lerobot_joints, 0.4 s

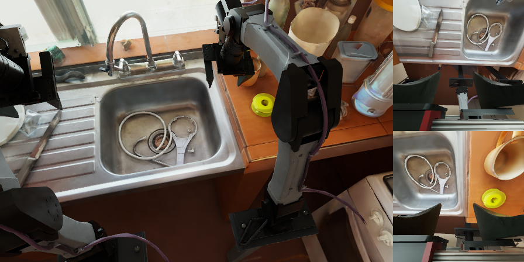R joints 7 106 97 -61 -1 10, 392 -177 315, 33 6 -94, -5 -100 -8, 87. L joints 12 87 109 -88 5 9, 276 281 461, 43 1 -90, 4 -100 1, 87. Camera -116 13 907, 51 -11 -85, -20 -98 0
{"right_j1.pos": 6.5, "right_j2.pos": 106.4, "right_j3.pos": 97.1, "right_j4.pos": -61.0, "right_j5.pos": -0.8, "right_j6.pos": 10.2, "right_grip.pos": 100, "left_j1.pos": 12.2, "left_j2.pos": 86.8, "left_j3.pos": 109.3, "left_j4.pos": -87.6, "left_j5.pos": 4.8, "left_j6.pos": 8.9, "left_grip.pos": 100}

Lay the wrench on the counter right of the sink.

{"right_j1.pos": 25.1, "right_j2.pos": 127.6, "right_j3.pos": 85.1, "right_j4.pos": -38.5, "right_j5.pos": 4.8, "right_j6.pos": 37.6, "right_grip.pos": 100, "left_j1.pos": 12.2, "left_j2.pos": 86.8, "left_j3.pos": 109.3, "left_j4.pos": -87.6, "left_j5.pos": 4.8, "left_j6.pos": 8.9, "left_grip.pos": 100}
